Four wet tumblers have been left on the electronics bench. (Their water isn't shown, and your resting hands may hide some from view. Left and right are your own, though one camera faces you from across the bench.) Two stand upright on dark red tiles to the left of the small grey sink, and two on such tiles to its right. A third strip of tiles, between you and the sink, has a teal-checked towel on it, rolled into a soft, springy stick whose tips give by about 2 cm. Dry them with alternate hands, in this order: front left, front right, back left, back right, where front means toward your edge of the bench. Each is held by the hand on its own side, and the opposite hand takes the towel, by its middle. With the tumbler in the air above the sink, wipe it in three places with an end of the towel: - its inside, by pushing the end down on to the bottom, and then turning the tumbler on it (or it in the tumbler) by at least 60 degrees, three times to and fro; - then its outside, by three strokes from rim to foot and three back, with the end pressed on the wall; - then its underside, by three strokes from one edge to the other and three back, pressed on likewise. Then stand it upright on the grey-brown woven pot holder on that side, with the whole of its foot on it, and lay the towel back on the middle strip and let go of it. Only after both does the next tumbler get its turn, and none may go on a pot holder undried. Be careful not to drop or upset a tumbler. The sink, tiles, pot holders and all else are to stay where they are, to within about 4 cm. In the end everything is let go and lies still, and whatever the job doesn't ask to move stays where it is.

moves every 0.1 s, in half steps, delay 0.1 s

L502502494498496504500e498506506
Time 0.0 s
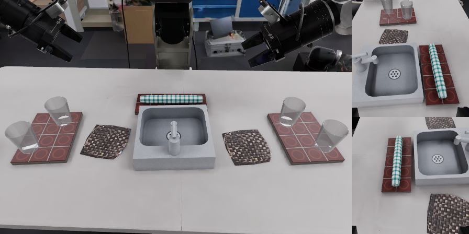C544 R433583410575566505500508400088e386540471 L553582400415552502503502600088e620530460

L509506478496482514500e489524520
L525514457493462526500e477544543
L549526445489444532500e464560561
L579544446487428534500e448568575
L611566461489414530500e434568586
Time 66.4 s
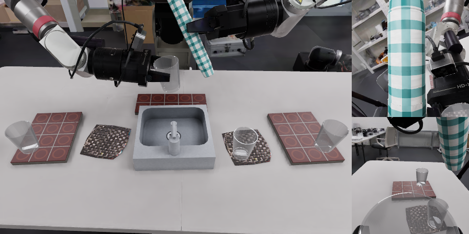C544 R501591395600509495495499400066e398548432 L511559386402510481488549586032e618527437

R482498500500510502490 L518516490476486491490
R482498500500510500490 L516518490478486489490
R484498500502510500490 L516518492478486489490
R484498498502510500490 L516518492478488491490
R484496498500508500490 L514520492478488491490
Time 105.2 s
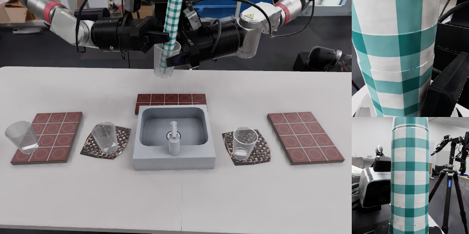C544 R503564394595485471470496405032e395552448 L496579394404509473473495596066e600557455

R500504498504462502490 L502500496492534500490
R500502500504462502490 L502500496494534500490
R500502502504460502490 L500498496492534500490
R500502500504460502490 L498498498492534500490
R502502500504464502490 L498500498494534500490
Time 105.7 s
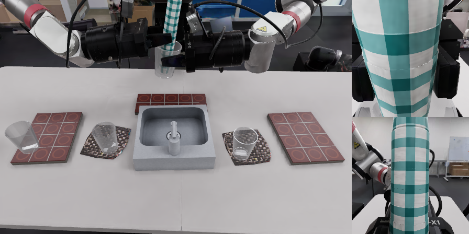C544 R502565394598485510510502401032e397544428 L496579394401509508508502600066e598557441

R502502500504466502490 L500500498494532500490
R500502498500494502490 L500498496498504500490
R502502496494524500490 L498498494504478500490
R498502500494536500490 L500500502506468500490
R498500498494538500490 L502500500506464500490
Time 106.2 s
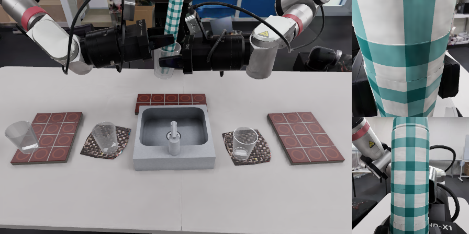C544 R503565394598486511511501401032e399543425 L495579393401509509509502600066e597557437

R496500498494538500490 L502500500506464502490
R496500498494540500490 L502500500506466502490
R496500498494540500490 L500500500508466500490
R498500500496538498490 L500498500508464500490
R498500500496536498490 L500500504506468502490
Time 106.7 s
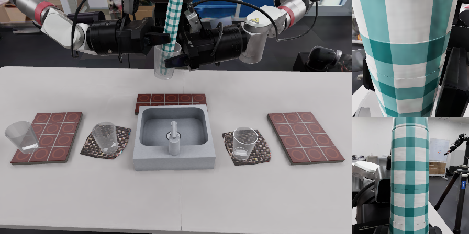C544 R503565393596485477476494403032e394549442 L496579392403509476476496597066e600557451

R498500498496536500490 L500500504506470502490
R498500498500506500490 L498500504500496500490
R500500502506476500490 L498498506496522500490
R500502498504464502490 L502500496494532500490
R502502500504462502490 L502500498492534500490
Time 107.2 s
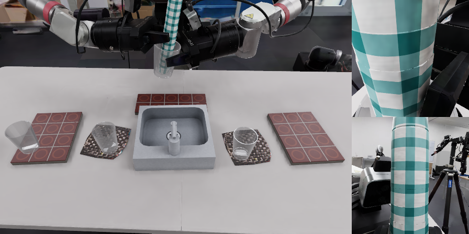C544 R503564394595485472471496405032e395551447 L496579394404509473473495596066e600557455

R500502500504462502490 L502500496492534498490
R500502500504460502490 L500498496492534498490
R500504500504460502490 L500498496492534500490
R500502500504462502490 L500500498494534500490
R500502500504464502490 L500500498494534500490
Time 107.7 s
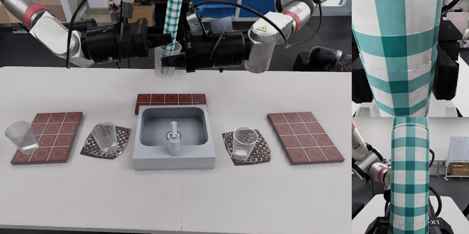C544 R502565394599485506506501400032e397543428 L496579394400509504505501600066e598557441

R500502500504466502490 L500498498494532500490
R502502500502480502490 L498498498496516500490
R502502498500494500490
hold
hold
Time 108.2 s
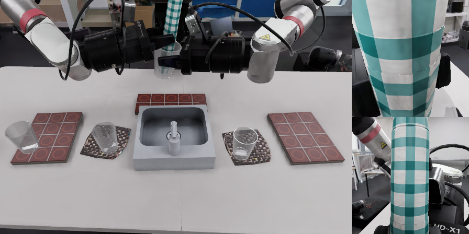C544 R502565394596485524524504403032e403541419 L496579394403509521521504598066e594557432

hold
hold
R502488500498502502490 L498512500
R504476500498506500490 L496524498502496500490
R504468500498506500490 L496532498502492500490
R504470500500506500490 L496532500502492500490
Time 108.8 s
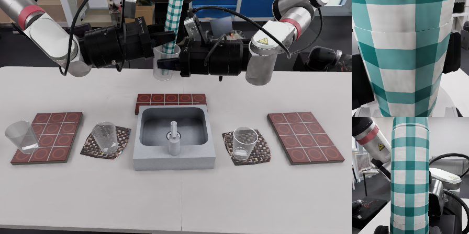C544 R503562394597486522522504403032e401540419 L495581394402509519519504598066e593558433

R504470498500506500490 L496532500502494498490
R504470498498506498490 L496532498502494498490
R504468498498508498490 L496532498502494500490
R504470500500508500490 L498532500502492500490
R504470500500506500490 L498532500502492500490
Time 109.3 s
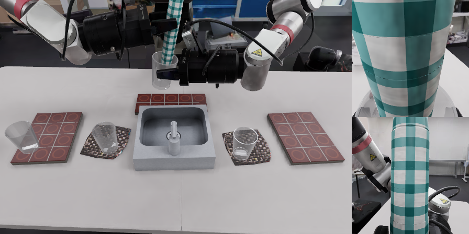C544 R505555394598486516517503401032e397537421 L494589394401508513514503599066e591561436

R492482494486510504490 L508520500502492498490
R482496486472516511490 L518508500502490498490
R478506485468518513490 L524502499502488500490
R478506485468518513490 L526502501502488500490
R478510485470518513490 L526500501500488498490
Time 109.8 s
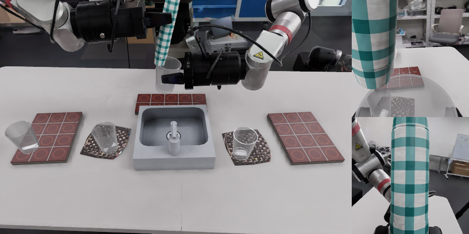C544 R502553392600495506505485401032e392533425 L497592394400508505505502600066e592561441

R480512485472518513490 L524500499500488498490
R480514487472516513490 L522500501500490500490
R480512487472516511490 L522500501500490500490
R480514487474516511490 L522498499500490500490
R480516487476514511490 L520498499502490498490
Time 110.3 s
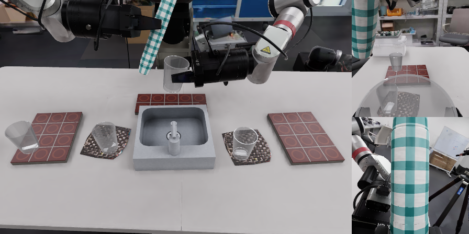C544 R497557388599506490494459409032e387530432 L502591394400509495495502600066e596560448

R482516486476514511490 L518498502502490498490
R482518488476514511490 L518498502500492500490
R482518490476514511490 L518498502500492500490
R482518488476514511490 L518498500500490500490
R484518488476514509490 L518498502500490500490
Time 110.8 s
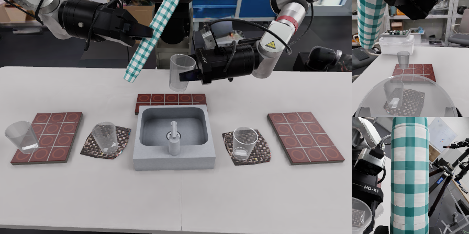C544 R492562385596513476488439422032e385532439 L506591394401509487487501599066e599559454

R484518488476514509490 L518498502502492498490
R484520488476514511490 L516498500502492498490
R486520488476514511490 L514496500500490500490
R488520490476514509490 L514498502500490500490
R486520490476514509490 L514498502502490500490
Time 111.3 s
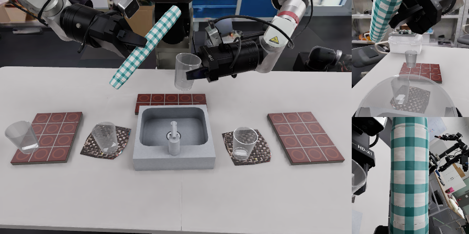C544 R488568381591514461486422439032e386538447 L510590395403509479479501598066e600557459

R486520490476516509490 L512496500500492500490
R486522490476516511490 L512496500500492498490
R486522492476516511490 L510498498500490498490
R486522490474516511490 L510498500502490500490
R486526490472518511490 L508498500502490500490
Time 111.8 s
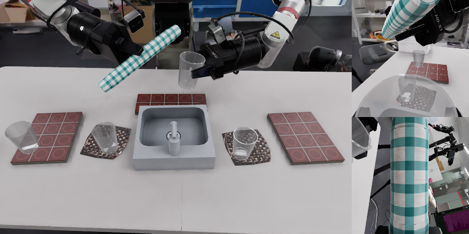C544 R485573379584512446488409461032e391547458 L513589394405510471471501596066e601556465

R486526490472518511490 L506498500500490500490
R488524492472518511490 L504498500500490500490
R490524492470518513490 L504498498500488498490
R492524494470520513490 L500498498500488498490
R492524496472520511490 L498500498502488500490
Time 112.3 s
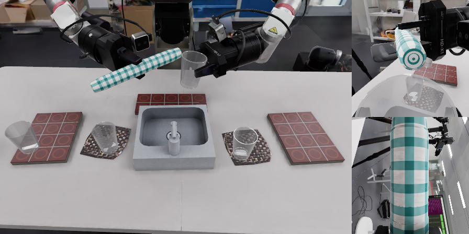C544 R483580377573504432495401490032e404559473 L514588394408510462462501592066e601556470

R502516502484512506490 L490500496502494500490
R512508508 L482500492
R510512506496500506490 L488486494
R504524504494500512490 L496476498
R498526500494500514490 L500474502
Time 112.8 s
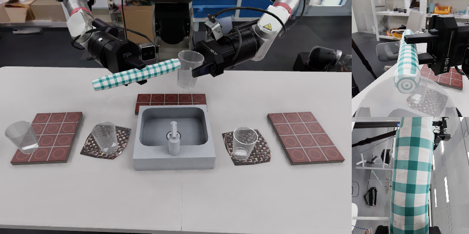C544 R484584378568501427502400501032e415565480 L511586393410511458458500591066e601556470

R498524498492500518490 L500474502
R498528498489500524490 L500472502
R500522498491500520490 L500478502
R500496500502500496490 L500502502
R502476500509500480490 L500522500
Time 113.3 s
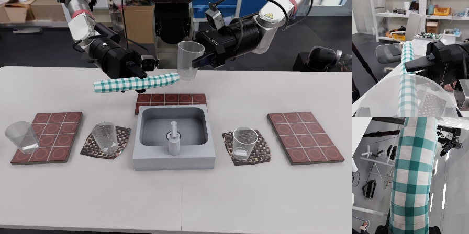C544 R483590378567506426517402507032e416565480 L511580393410510458458500591066e604553469

R502470502509500476490 L502530498
R502470502509500476490 L500530498
R502468502511500476490 L498530498
R502468502509500476490 L498530498
R500496502500500498490 L500506500
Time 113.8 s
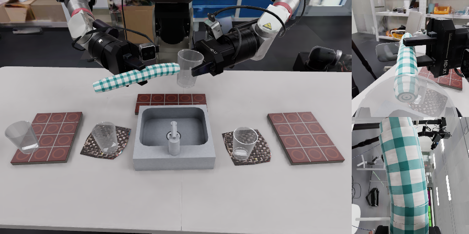C544 R484583378568499427496400498032e416565480 L511587393410511458458500591066e601556470

R498518500492500518490 L502482500
R496526498489500524490 L502472502
R498528500489498524490 L502472502
R498528500489498524490 L502472502
R500526498489500522490 L502474500
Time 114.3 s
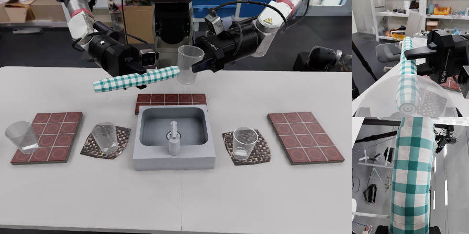C544 R484588378568504427511401505032e416565480 L511583393410511458458500591066e602554470

R500502498500500502490 L500498500
R500478500510500482490 L500520500
R502470500509500476490 L500528500
R504470502509500476490 L500528498
R502468502509500476490 L498530498
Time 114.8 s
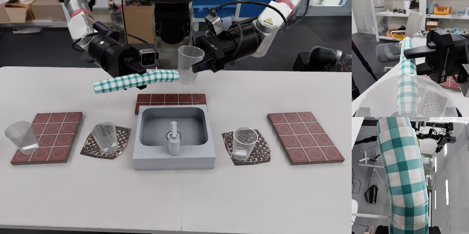C544 R484586378568502427505400501032e416565480 L511584393410511458458500591066e602555470

R502468502509500476490 L498530498
R498494500500500496490 L500506500
R498518500490500518490 L502482500
R496528498491500524490 L502472502
R498526498491500524490 L502472502
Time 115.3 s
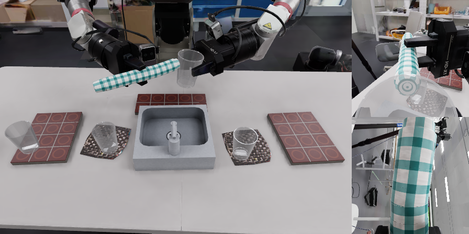C544 R484585378568500427502400501032e417565480 L511586393410511458458500591066e601556470

R500528500489500524490 L502472502
R500528500489500522490 L500474500
R500502500498500502490 L500498500
R500478500508500482490 L500520500
R500468500509500476490 L500528500
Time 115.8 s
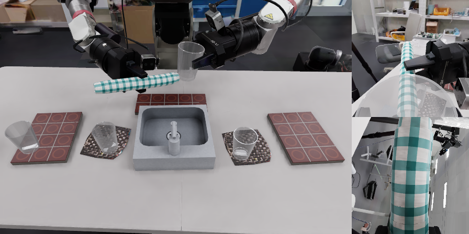C544 R484589378568505426513401506032e417565480 L511582393410511458458500591066e603553469

R500470502511500476490 L500528498
R500470502511498476490 L498530498
R502470502509498478490 L498530498
R496492498513498480490 L504506502496500508490
R490514496515496480490 L510482506492500516490
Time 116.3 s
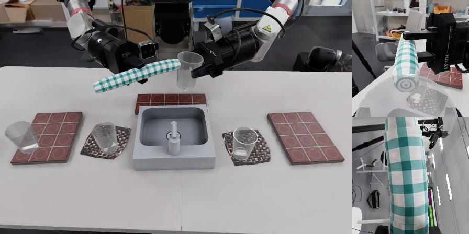C544 R484582378568498427491400495032e416565480 L511588393409509458458500591066e599557471

R490522494514496484490 L512480504492498516490
R488520492514498486490 L512480504494498516490
R490522492516498484490 L512478504494500516490
R488524492516498484490 L512478504492500516490
R488524492516496484490 L512478504492498518490
